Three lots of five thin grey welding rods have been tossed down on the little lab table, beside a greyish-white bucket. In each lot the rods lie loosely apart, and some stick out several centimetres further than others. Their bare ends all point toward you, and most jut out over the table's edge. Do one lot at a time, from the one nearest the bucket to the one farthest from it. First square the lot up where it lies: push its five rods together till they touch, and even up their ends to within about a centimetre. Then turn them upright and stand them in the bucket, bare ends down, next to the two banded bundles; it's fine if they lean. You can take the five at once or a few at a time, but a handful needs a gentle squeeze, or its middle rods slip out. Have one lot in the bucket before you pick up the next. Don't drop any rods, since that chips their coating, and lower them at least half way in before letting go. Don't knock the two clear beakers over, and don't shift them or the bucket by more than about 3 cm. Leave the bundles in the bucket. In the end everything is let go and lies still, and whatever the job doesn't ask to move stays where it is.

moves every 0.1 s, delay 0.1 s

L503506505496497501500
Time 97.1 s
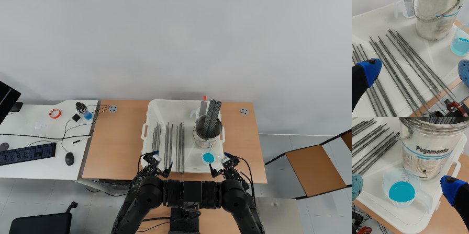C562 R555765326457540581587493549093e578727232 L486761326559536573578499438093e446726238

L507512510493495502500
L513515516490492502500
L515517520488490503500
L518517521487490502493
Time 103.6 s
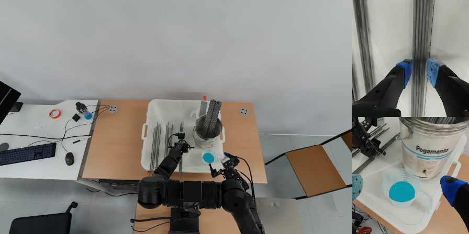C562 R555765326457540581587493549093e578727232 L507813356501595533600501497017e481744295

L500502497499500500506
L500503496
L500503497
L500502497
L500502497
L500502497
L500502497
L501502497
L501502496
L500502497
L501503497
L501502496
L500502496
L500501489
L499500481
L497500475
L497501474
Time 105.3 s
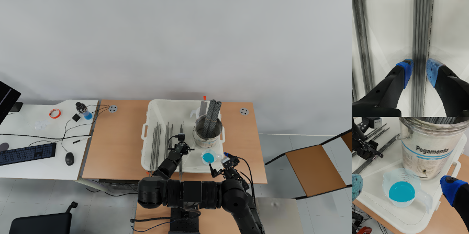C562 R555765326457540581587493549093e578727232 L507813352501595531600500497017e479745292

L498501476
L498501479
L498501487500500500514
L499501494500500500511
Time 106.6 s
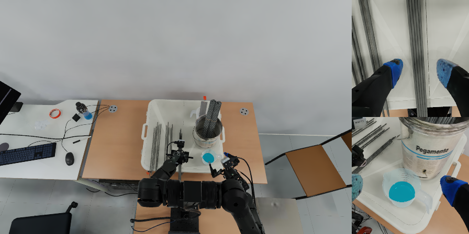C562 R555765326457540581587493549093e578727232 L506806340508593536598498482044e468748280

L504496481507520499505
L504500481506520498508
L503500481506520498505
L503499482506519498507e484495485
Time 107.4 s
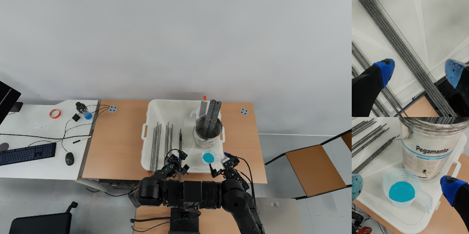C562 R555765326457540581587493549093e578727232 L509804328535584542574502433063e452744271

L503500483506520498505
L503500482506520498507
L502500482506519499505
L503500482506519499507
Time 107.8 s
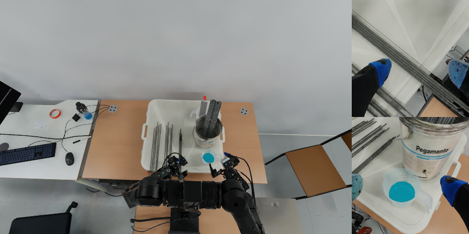C562 R555765326457540581587493549093e578727232 L510803323548579538554508416071e446741271

L504500481506520499500
L503499482506520499506
L503499483506519499500
L502499485506519499507
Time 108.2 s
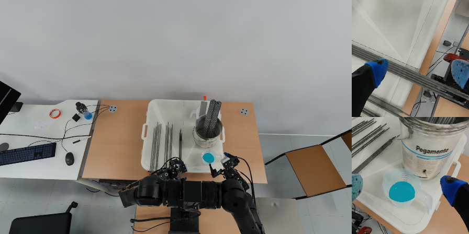C562 R555765326457540581587493549093e578727232 L513802315560574531530515406078e442738272

L502500483506520498505
L502500483506520499508
L501501483506519499505
L502500482506518499507
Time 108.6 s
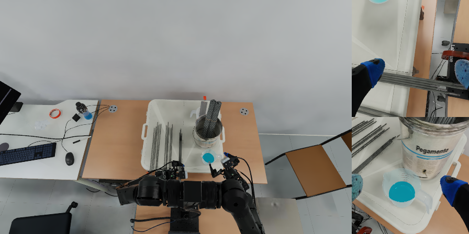C562 R555765326457540581587493549093e578727232 L514802309569570520504524403087e440735274

L500502481505516500500
L501502483503512499500
L500503486502508499500
L499503490502505500500
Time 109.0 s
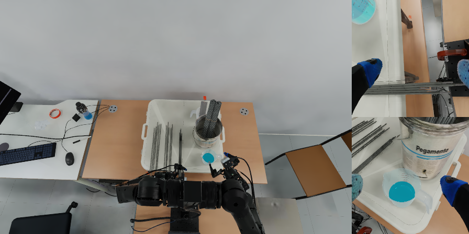C562 R555765326457540581587493549093e578727232 L515802302574567510485530406092e438734276

L498502491501504501500
L499502491501503500500
L499502491501504500500
L500502491501504500500
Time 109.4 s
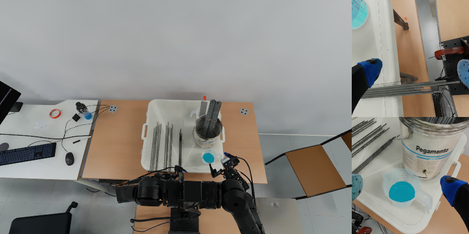C562 R555765326457540581587493549093e578727232 L515802299574567508480533408092e438734275

L499502492e501501493
L499501495e501501493
L500500497
hold
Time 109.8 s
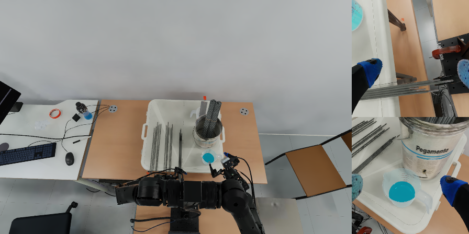C562 R555765326457540581587493549093e578727232 L514803297574567507478534409092e438734274

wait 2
L501512498
L502523498
L502526499500500500500
L503521498
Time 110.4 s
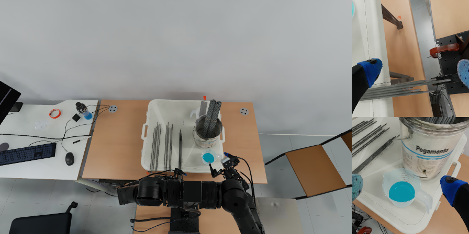C562 R555765326457540581587493549093e578727232 L514809296574567506477533408092e440736274

L502511507
L501504513
L501500520
L501500523
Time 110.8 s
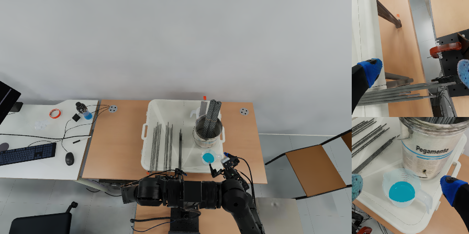C562 R555765326457540581587493549093e578727232 L514813298574567505476533409092e444738276

L501499525
L501499526
L501499525
L501499526
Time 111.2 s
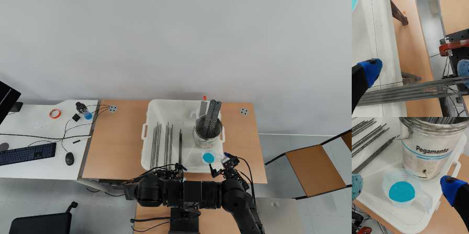C562 R555765326457540581587493549093e578727232 L515813306574567505476533409092e446739280

L501499522
L501499519
L501499513
L501499511
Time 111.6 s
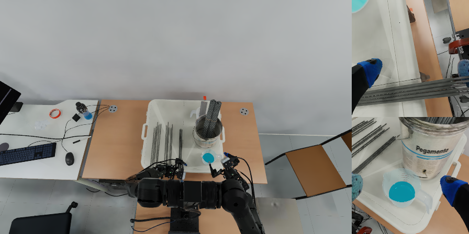C562 R555765326457540581587493549093e578727232 L515813313574567505476533409092e448740283

L500496497
L500492484
L495477486497493500500
L486468495494487502500
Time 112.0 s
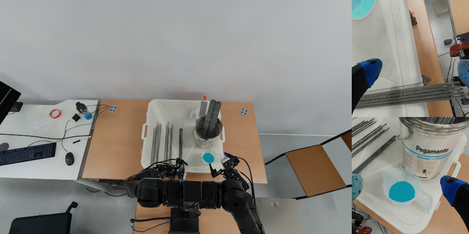C562 R555765326457540581587493549093e578727232 L516810312574567506478533408092e446739282

L489474509494484502495e486492481
L496488516495482501495e499501486
L498497516493481501492
L501497516493481501495
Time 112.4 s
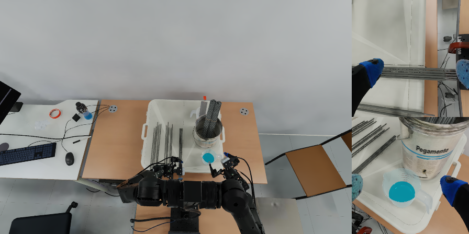C562 R555765326457540581587493549093e578727232 L510803316568571517500524403087e441737276

L500496518494481502493
L501496518494481501495
L501496518494481501492
L500497518494481501495
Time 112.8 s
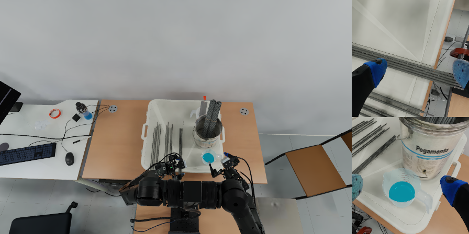C562 R555765326457540581587493549093e578727232 L510803322559576527525515404079e444739274

L500497518494481501492
L500497519493480501495
L500498520493480501492
L500498520494481501495
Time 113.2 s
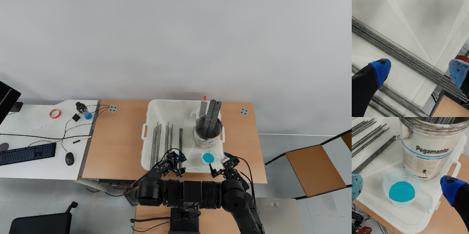C562 R555765326457540581587493549093e578727232 L509802329548581534549507413070e449742273

L500499521494481502492
L499500522494481502495
L500501523494480501493
L499502522494480501495
